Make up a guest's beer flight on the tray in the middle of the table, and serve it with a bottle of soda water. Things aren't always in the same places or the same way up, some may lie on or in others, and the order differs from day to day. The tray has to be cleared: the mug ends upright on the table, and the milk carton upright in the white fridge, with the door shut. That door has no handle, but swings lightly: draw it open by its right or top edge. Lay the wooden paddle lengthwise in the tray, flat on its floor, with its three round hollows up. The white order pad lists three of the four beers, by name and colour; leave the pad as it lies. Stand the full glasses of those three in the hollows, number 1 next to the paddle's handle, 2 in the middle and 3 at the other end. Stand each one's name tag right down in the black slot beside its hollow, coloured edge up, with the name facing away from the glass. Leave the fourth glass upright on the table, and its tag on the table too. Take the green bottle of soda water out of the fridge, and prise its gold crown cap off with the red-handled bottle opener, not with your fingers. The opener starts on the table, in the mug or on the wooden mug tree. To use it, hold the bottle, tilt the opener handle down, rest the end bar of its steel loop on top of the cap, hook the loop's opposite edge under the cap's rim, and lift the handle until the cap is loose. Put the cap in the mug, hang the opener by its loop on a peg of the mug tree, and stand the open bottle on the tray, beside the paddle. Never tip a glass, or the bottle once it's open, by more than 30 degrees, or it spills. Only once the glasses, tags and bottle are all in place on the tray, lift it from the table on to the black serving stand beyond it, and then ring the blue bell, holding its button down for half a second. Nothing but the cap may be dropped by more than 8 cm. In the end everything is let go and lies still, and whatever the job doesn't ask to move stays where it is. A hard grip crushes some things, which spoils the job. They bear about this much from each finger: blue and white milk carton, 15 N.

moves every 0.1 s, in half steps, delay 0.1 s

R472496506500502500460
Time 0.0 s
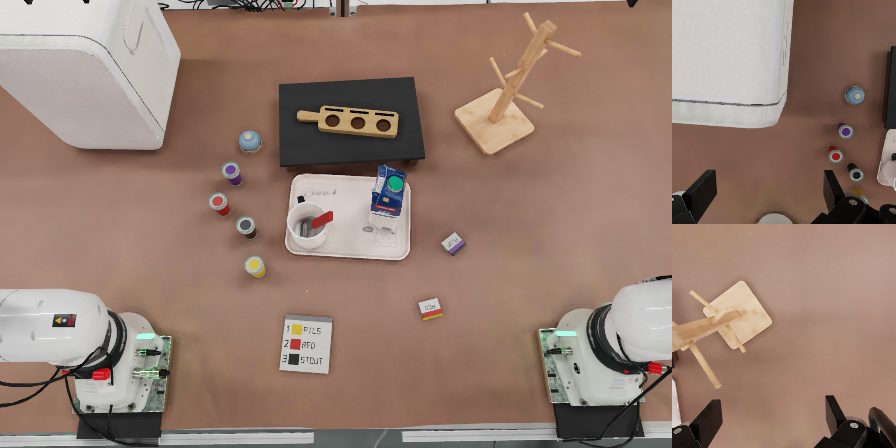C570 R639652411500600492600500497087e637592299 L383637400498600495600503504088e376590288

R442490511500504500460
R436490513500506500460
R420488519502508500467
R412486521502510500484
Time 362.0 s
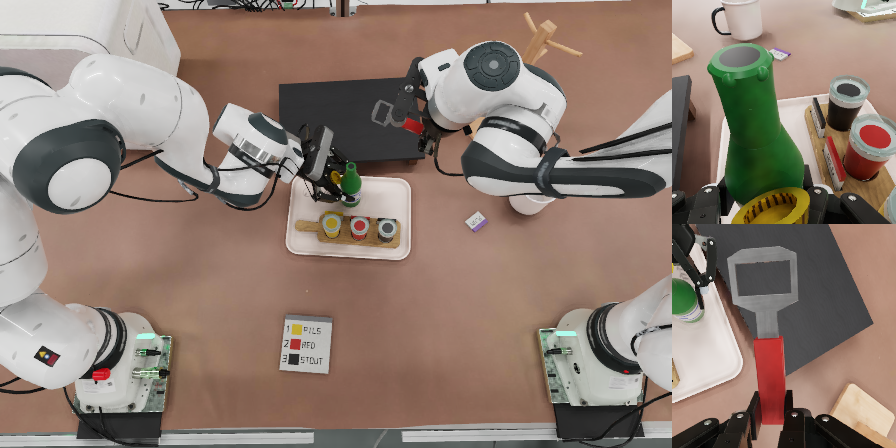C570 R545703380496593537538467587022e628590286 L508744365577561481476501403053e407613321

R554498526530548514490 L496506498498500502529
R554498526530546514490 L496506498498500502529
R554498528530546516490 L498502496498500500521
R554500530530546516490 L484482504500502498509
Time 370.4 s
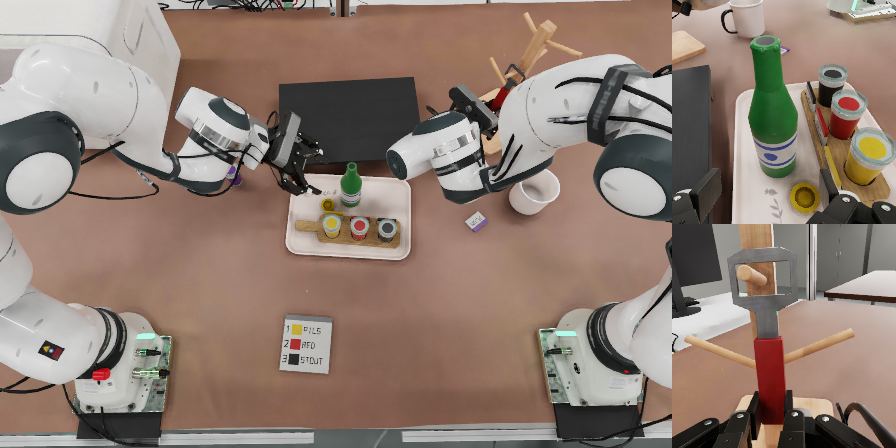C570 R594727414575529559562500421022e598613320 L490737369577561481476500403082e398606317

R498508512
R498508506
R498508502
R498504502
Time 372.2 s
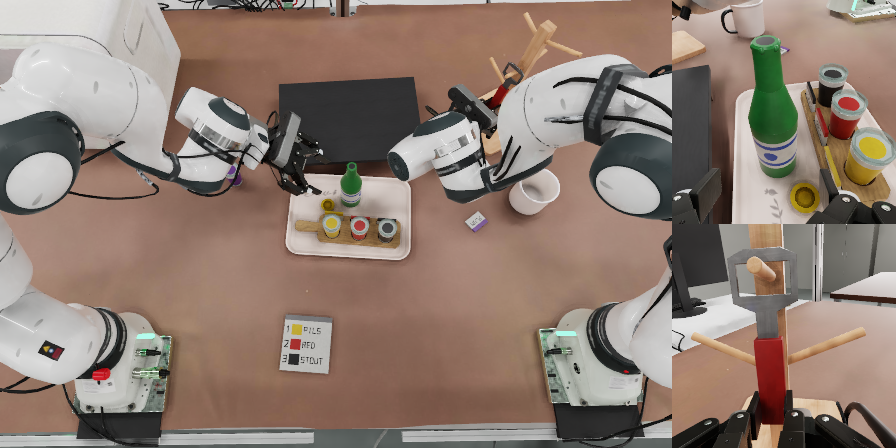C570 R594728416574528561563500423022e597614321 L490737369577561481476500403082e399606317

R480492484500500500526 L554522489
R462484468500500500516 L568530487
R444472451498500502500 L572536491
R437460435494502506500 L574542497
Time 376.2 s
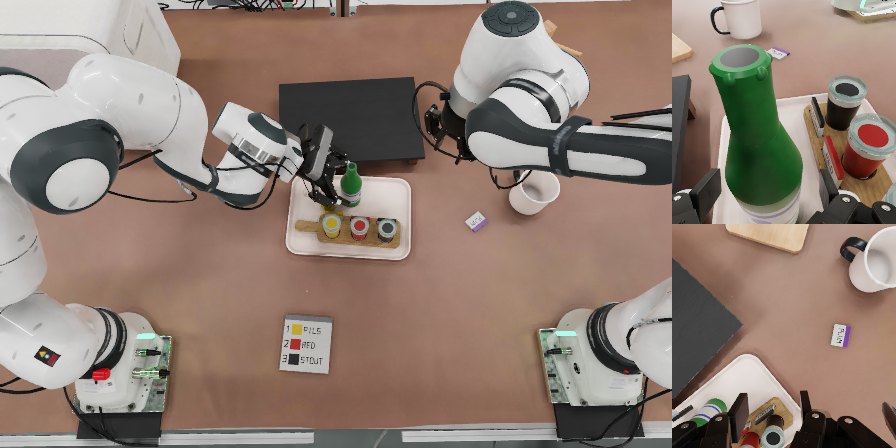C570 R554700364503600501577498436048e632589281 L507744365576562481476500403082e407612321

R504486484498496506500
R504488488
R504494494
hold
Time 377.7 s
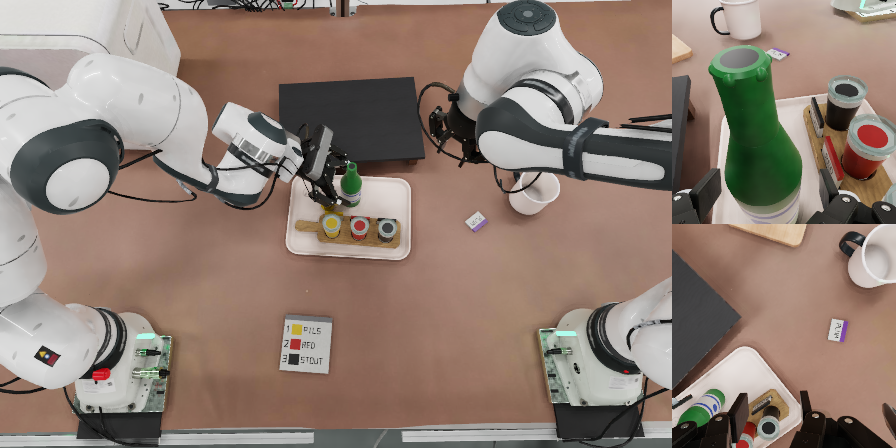C570 R555698362500600500578500437048e635589279 L507744365577561481476500403082e407612321

R496500504
R496498504
R496498504
hold
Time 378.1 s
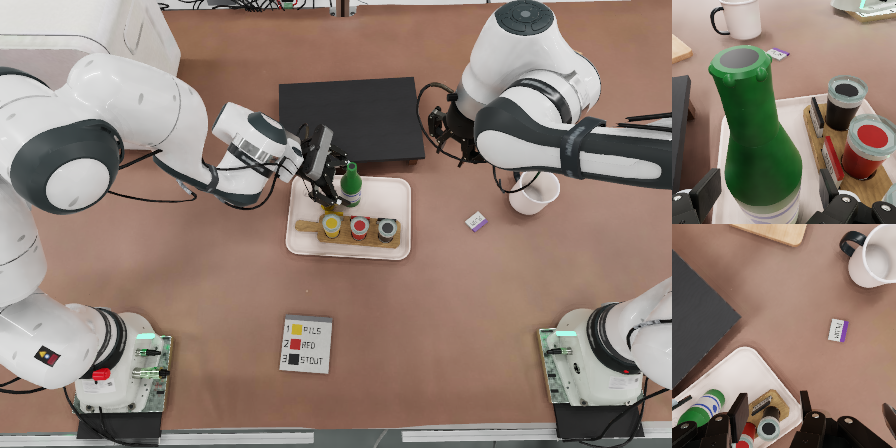C570 R554698362500600500578500437048e634589279 L507744365577561481476500403082e407612321

L502500500500500500460
L502500500500500500460
L502500500500500500460
L500500500500500500460
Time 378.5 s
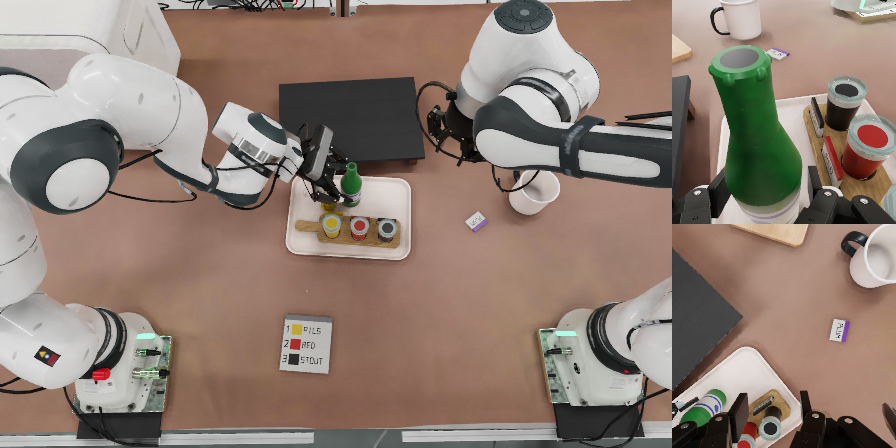C570 R554698362500600500578500437048e634589279 L507744365577561481476500403053e407612321

L500500500500500500460
L500500500500500500460
L500500500500500500460
hold
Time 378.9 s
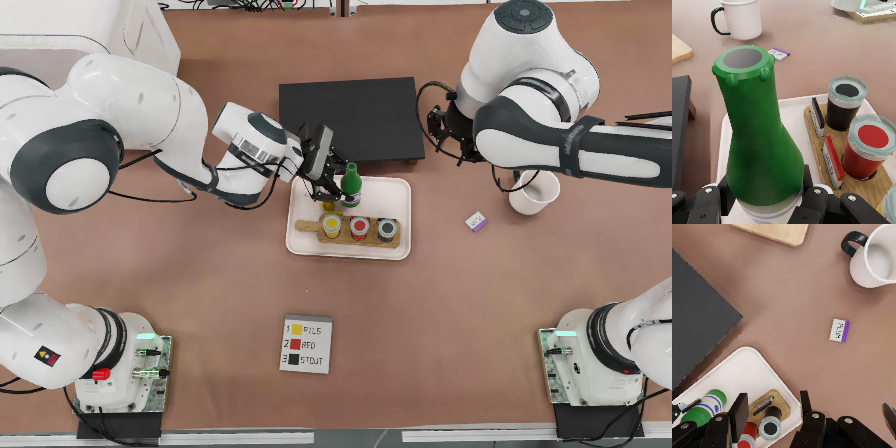C570 R554698362500600500578500437048e634589279 L507743365577561481476500403053e407613321

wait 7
L502492500
L504484500
L524482498
L544482496
L562484497
L574488497
L574496501
L568504505
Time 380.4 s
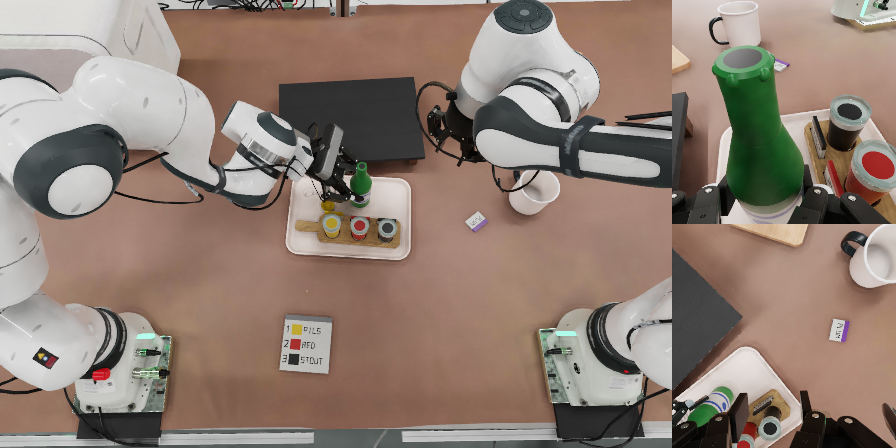C570 R554698362500600500578500437048e634589279 L514741364577561481475500403053e409613320

L558508507
L548510510
L540510510
L534508510
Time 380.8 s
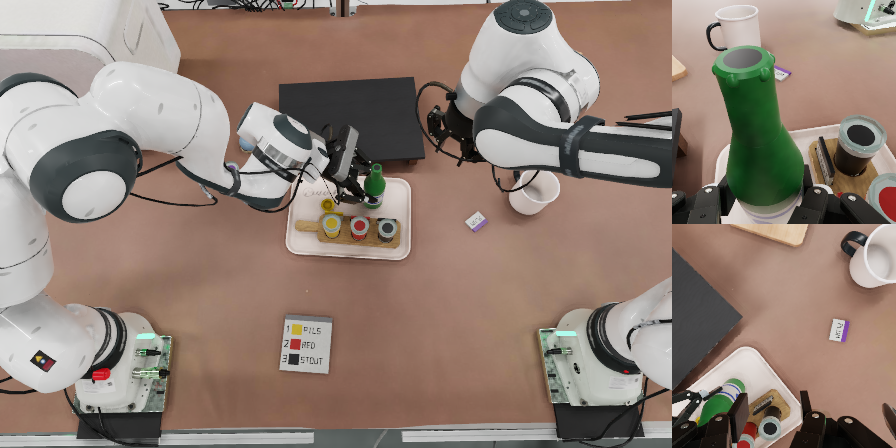C570 R554698362500600500578500437048e634589279 L522741363577561481475500403053e413615320

L528506508
L522508508
L518512508
L514516508
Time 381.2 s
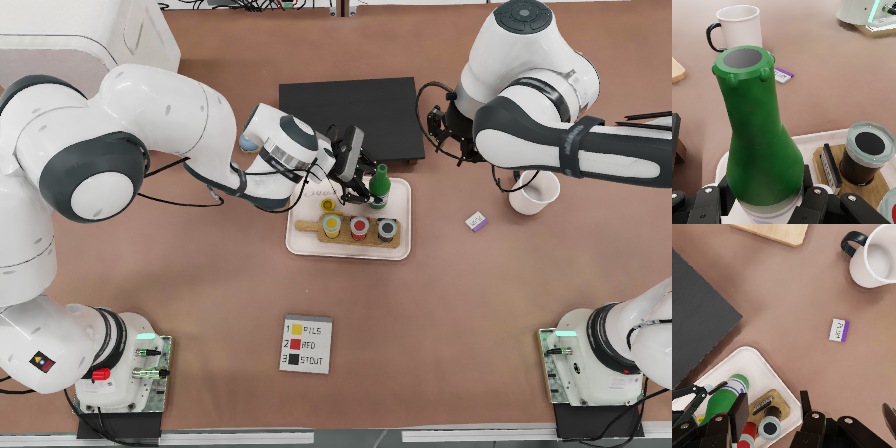C570 R554698362500600500578500437048e634589279 L524742363577561481475500403053e414617321

L512518508
L512514508
L512510508
L510506508
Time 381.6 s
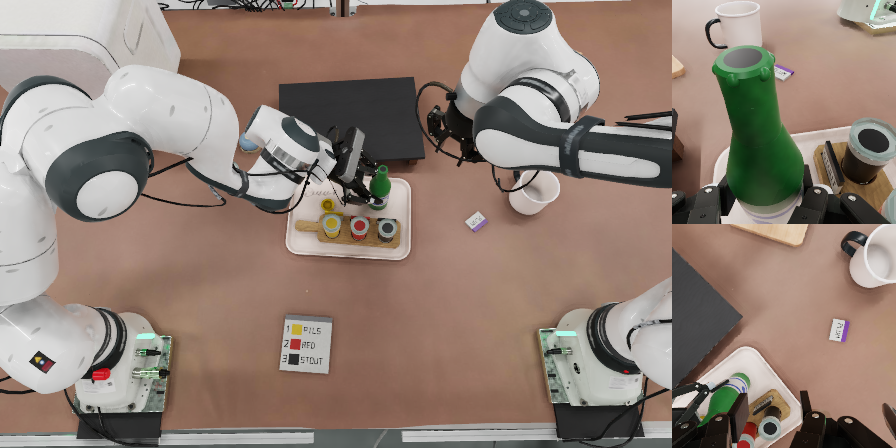C570 R554698362500600500578500437048e634589279 L525743363577561481476500403053e415618322

L510506506
L508506506
L506506504
L502506502
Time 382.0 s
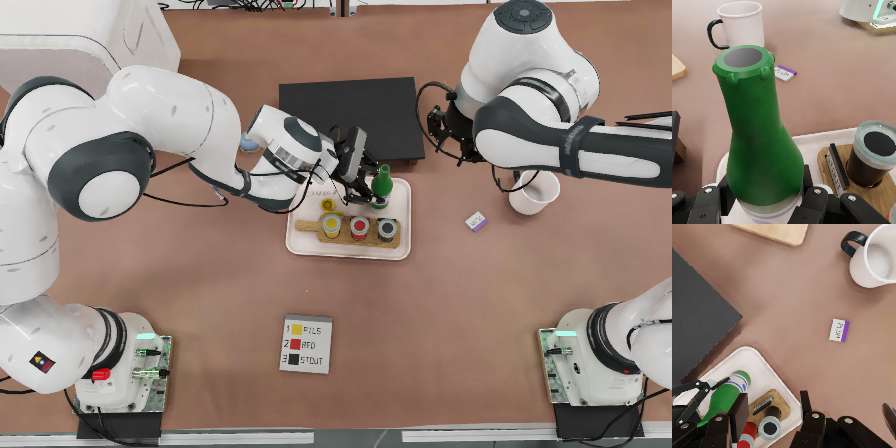C570 R554698362500600500578500437048e634589279 L526744364577561481476500403053e415619322

L498506500
L496506500
L496506498
L496506498
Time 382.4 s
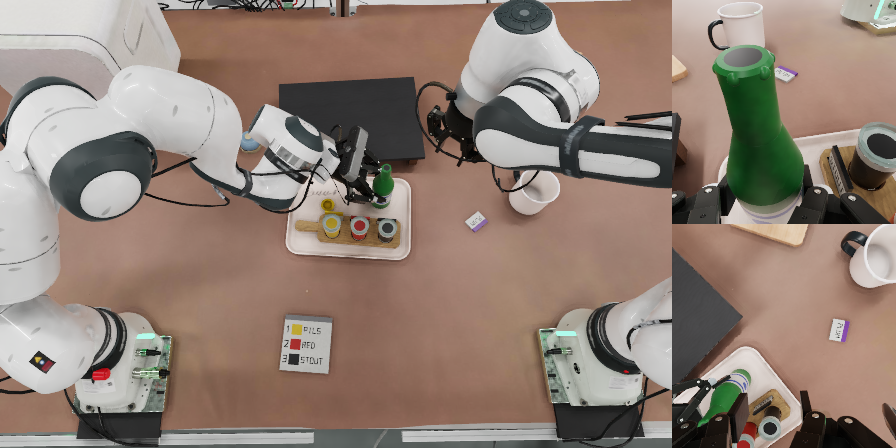C570 R554698362500600500578500437048e634589279 L527744364577561481476501403053e415619322

L496506498500500502526
L496506498500500502526
L496506498500500502526
L496504498498500500518
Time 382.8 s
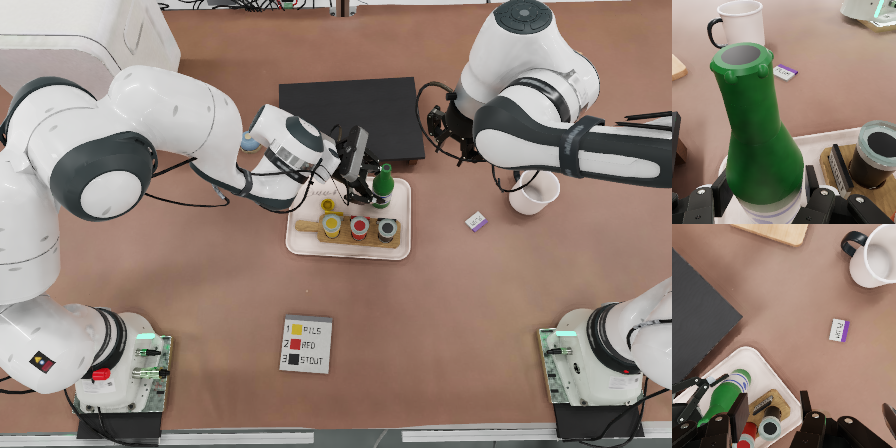C570 R554698362500600500578500437048e634589279 L526745364576562481476501403072e416619322

L500496498498500500506
L500492500
L502490500
L500490500
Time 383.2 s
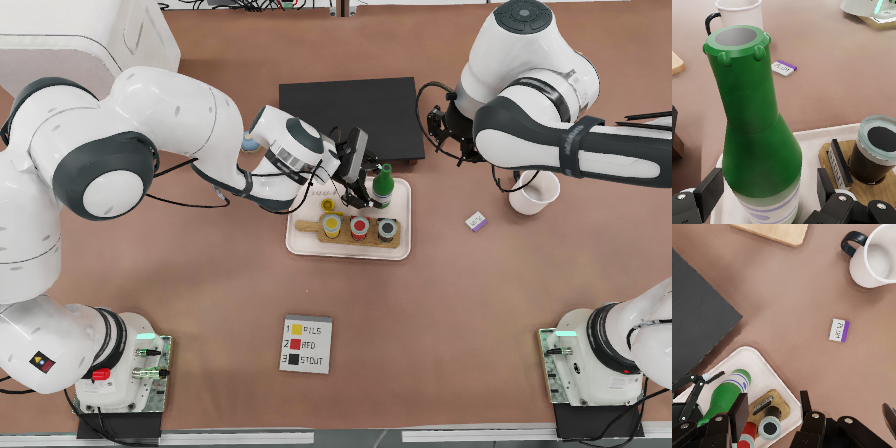C570 R554698362500600500578500437048e634589279 L526745364576562481476500403079e416620323

L500492498
L498494498
L498494498
L498494498
L498494498
L498494498
R476482500500498500500 L476482504
R452466500500494500500 L452472510
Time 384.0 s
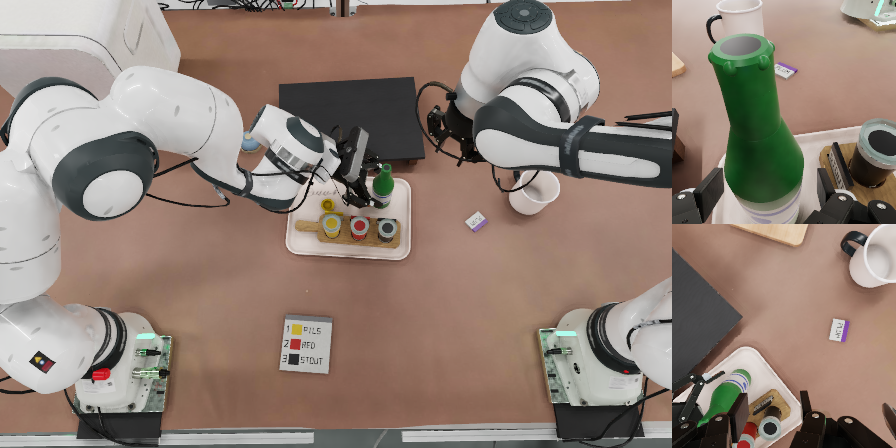C570 R554698362500600500578500437048e634589279 L526745364576562481476500403079e415620322

R450466500 L450474510
R432462503500494500500 L438472505
R420464505498492500500 L434472501
R404466507498492500500 L430470499
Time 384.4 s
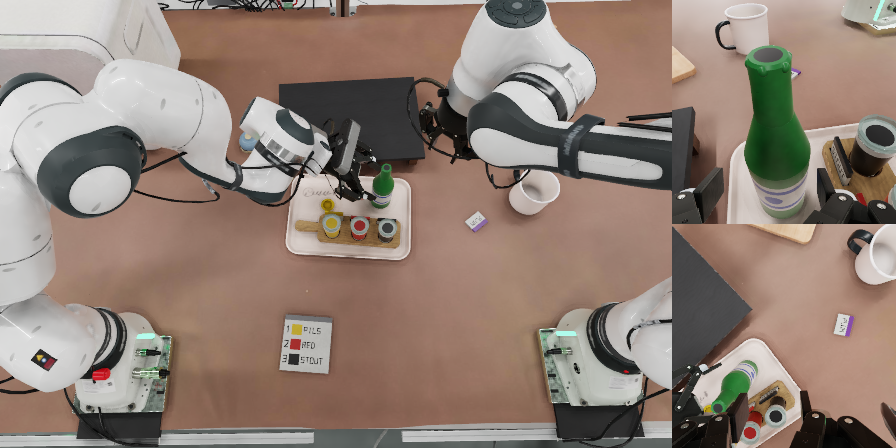C570 R547691361500600501580501440048e632589280 L520740367577561481476500403079e412616322

R418478507498494500500 L444478495
R412488509496494500500 L432474489
R406492509496492498500 L422470483
R394492509496490498500 L408464479
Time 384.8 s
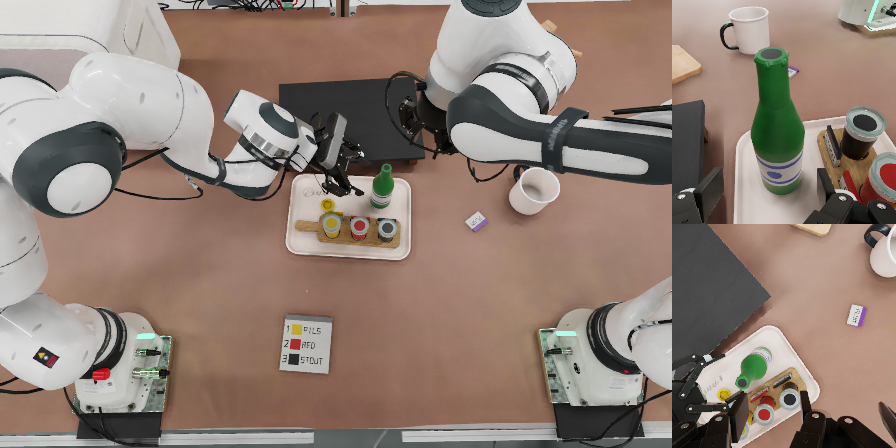C570 R537687361499600502582501442048e628590283 L513737368577561481476500403079e407611319

R412494509496492498500 L424470481
R410504509498492498500 L420466477
R410510511498492498500 L416464475
R402514511498492498500 L406462471
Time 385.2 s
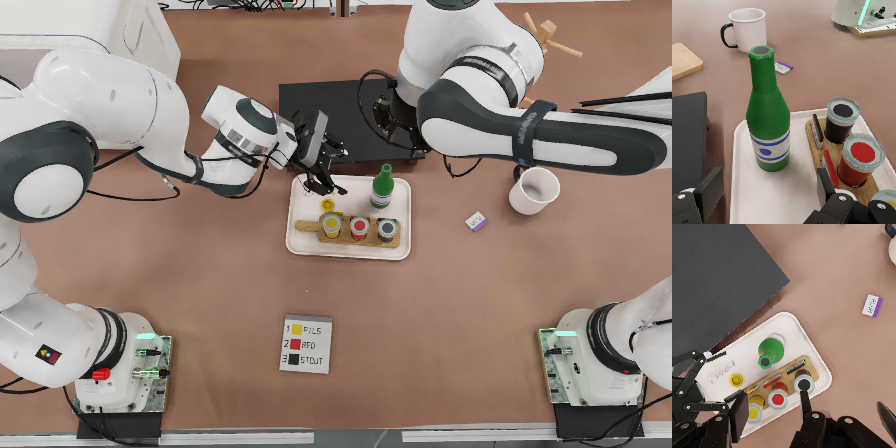C570 R527686361499600501584501445048e622591287 L504733367577561481477499403079e402606316

R416514511498494498500 L418468475
R418530513500492496500 L414464475
R420546513500490496500 L412462475
R418558513502490496500 L406460473
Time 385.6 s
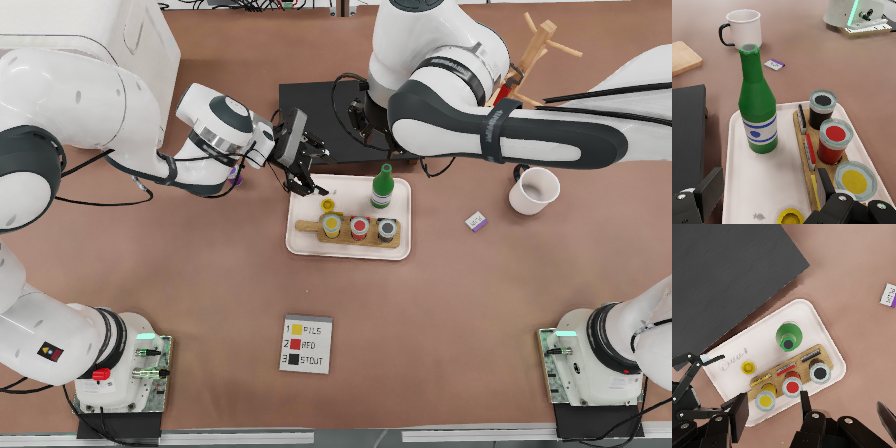C570 R515688360499600499586501449048e615594293 L492728364576562480477498403079e396600309

R430552515502490496500 L420464477
R436562519504490498500 L418462477
R442572521504490500500 L416460477
R444584521506490500500 L408456475
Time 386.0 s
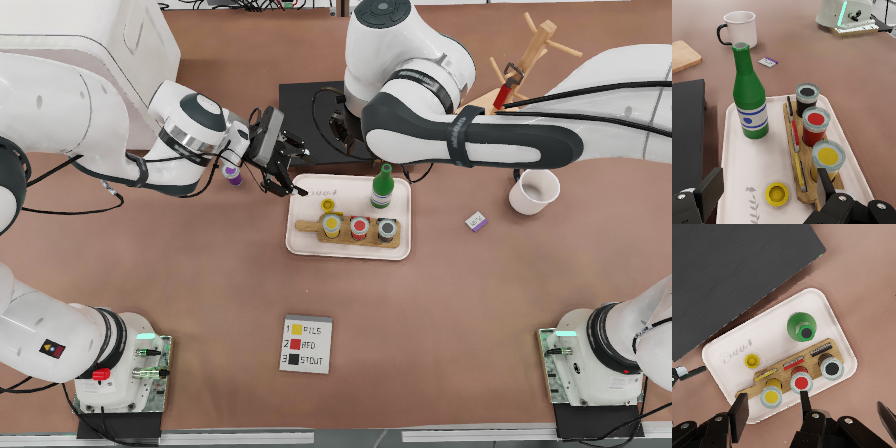C570 R508695359500600498587499452048e609597297 L482724362576562480476498403079e391596303

R454572520506490500500 L424462479
R456578518506488500500 L422460479
R456580518506488500500 L420458477
R456588518506486500500 L412456477
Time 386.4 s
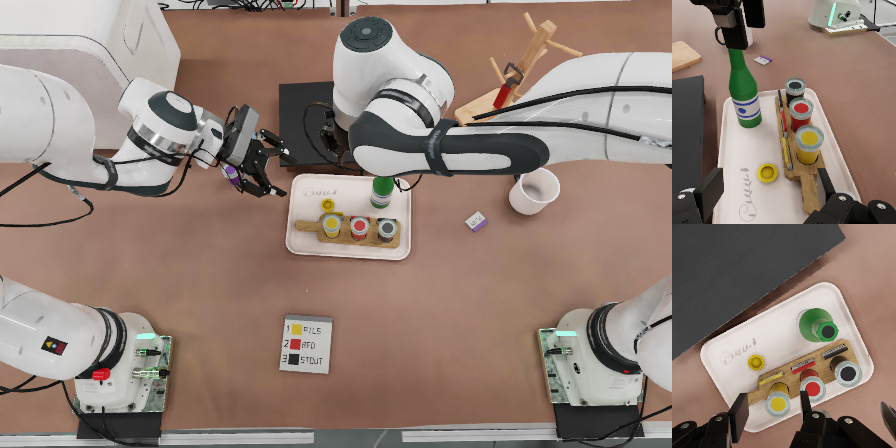C570 R504706360500600498588499453048e604600301 L470719360576562480475499403079e385593296

R462576516504486500500 L426460481
R462578516504486500500 L424456481
R462578518504484500500 L422456479
R460582518506484500500 L414452477
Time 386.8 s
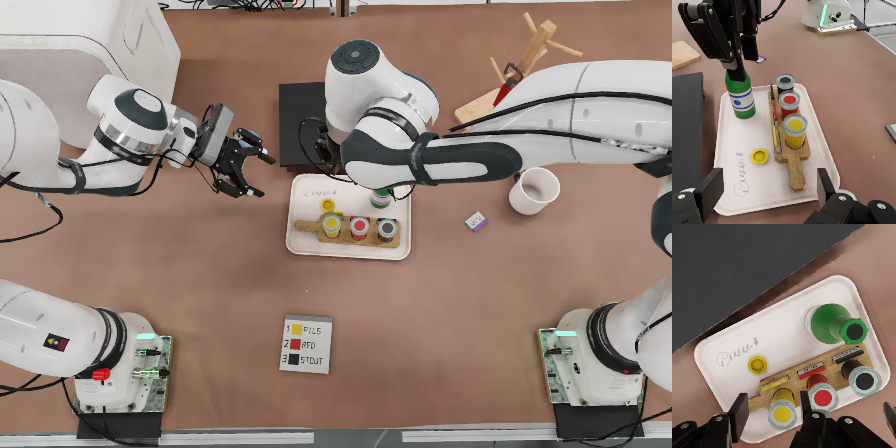C570 R501716360500600498590499456048e599604304 L459714357576562479475499403079e380590288

R464570516506486500500 L430458481
R464570516506486500500 L428456481
R464570516506484500500 L426456481
R464572518506484500500 L416452481
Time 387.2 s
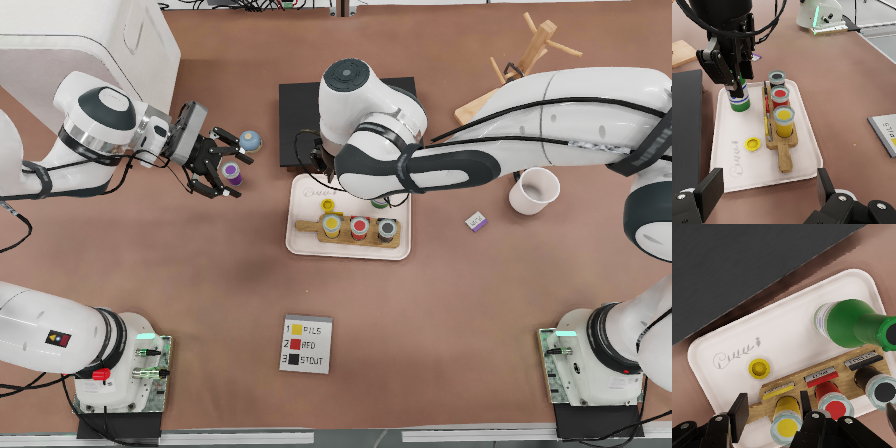C570 R498726360500600498591499458048e595607307 L448710355576562479475498403079e376589279

R470558518506486500500 L436460487
R470560518506486500500 L434458485504496496500e465502434
R470560518506486502500 L436458483e467504434
R470556518506486502500 L440460485
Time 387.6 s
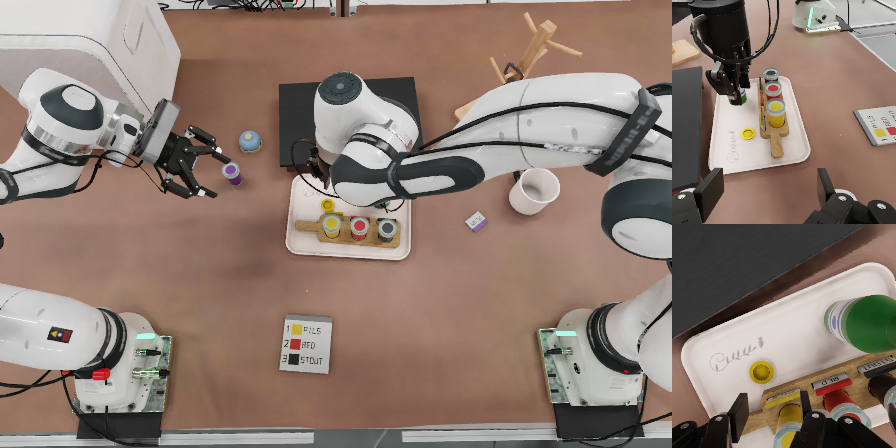C570 R496734360500600498592499461048e591612309 L435705352575562479475498403079e372589271

R472552516506488500500 L446460486
R474548516506488500500 L454464488
R476542516506488500500 L458468490
R478534518506488500500 L466472494
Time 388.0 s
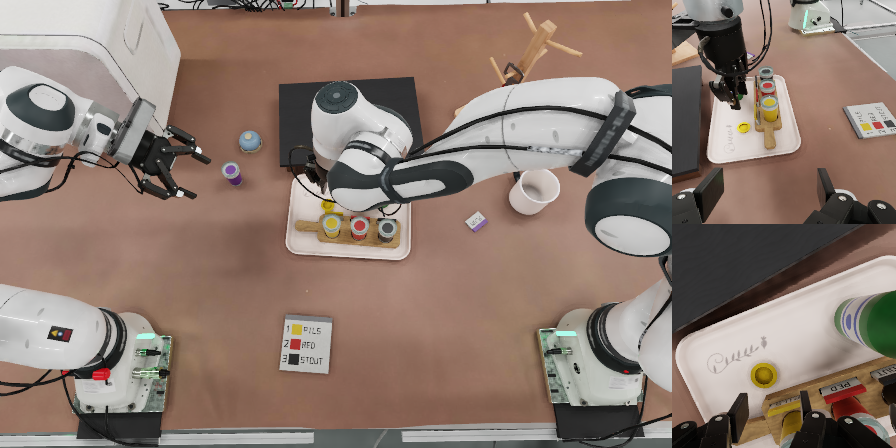C570 R494739359500600497593499462048e589614311 L428701350576562479475498403079e370589266

R480530518506488500500 L472474496
R482524518506490500500 L478478498
R482524518506490500500 L480480498
R484522516506490500500 L480480498
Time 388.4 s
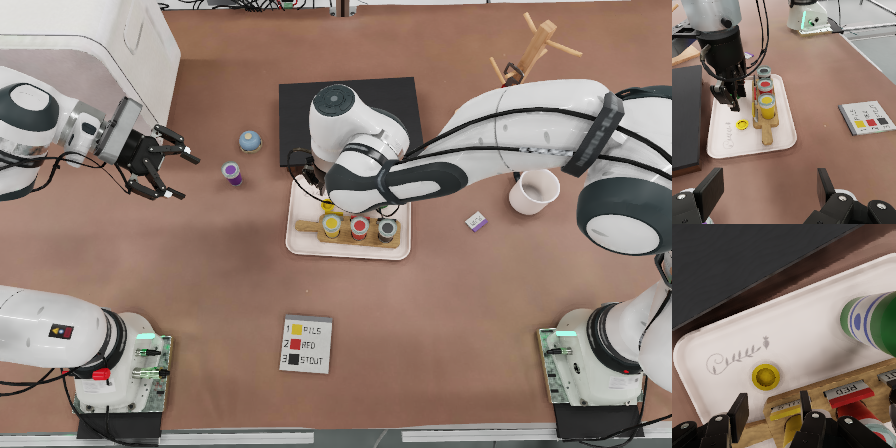C570 R493741360500600497593499463048e588616312 L424699349576562479475498403079e369590262

R484522516506490500500 L482480500
R486522516506490500500 L484480500
R486520516508490500500 L484480500
R486518516508490500500 L488482500
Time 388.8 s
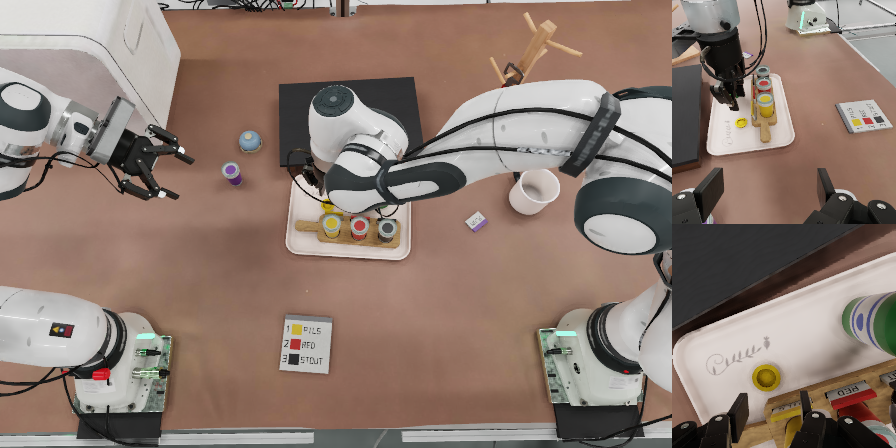C570 R493742360500600497593499463048e587616312 L421698349576562479475498403079e369590261

R486518516508490500500 L492484502
R486518516506490500500 L496486502
R488516514506492500500 L498488502
R492512512504494500500 L498488502
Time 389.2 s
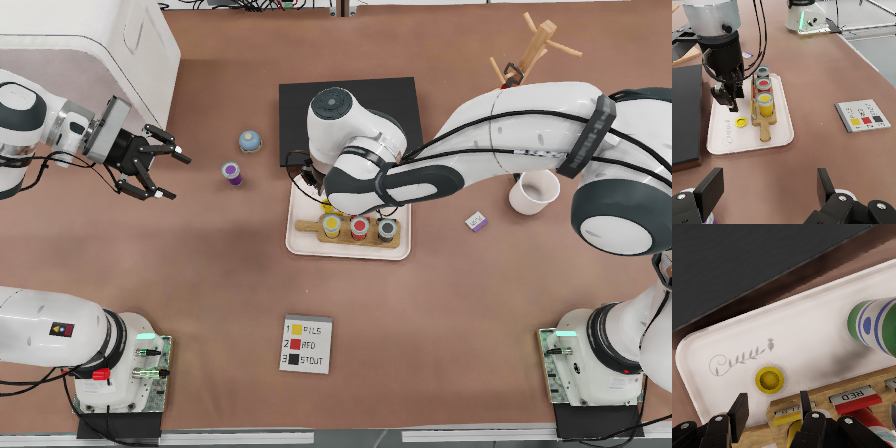C570 R492743361500600499594499466048e586617312 L420697349576562479475498403079e368590260

R496506508 L498488502
L498488502
R500496500 L500490502
R502494498 L500494500
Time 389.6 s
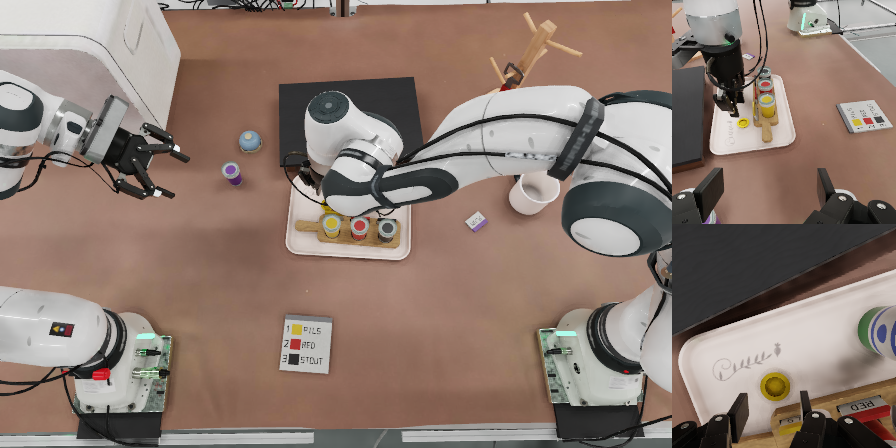C570 R491745362500600500595500468048e585619312 L420696349576562481476499403079e368590259

R504496498
R504496496
R504496496
R504496496
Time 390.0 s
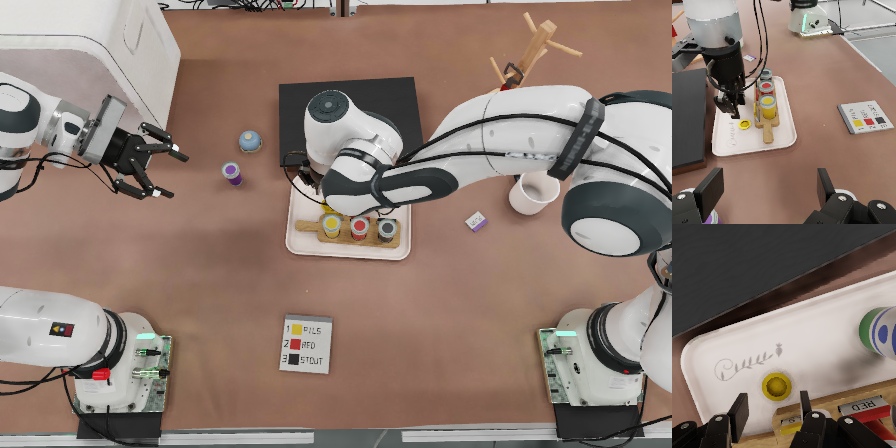C570 R491744362500600501595500468048e585618312 L420696349577561481476500403079e368591258

R504496496
R504496496
R504496496
R504496496
R504496496
R504496496
R504498496
R504498496
R506500496
R504500496
R504500498
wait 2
